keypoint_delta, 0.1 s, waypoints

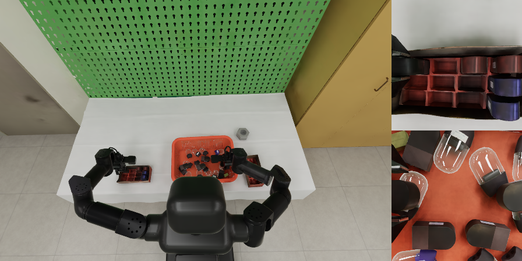R 170 1358 551, -15 98 12, -10 -13 99, 53. L -536 1305 505, -2 100 1, 0 1 -100, 22. Camera 1403, -2 85 53, 100 2 0

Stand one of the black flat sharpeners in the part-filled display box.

R500500501496495539504505460 L500500500500500468500499533
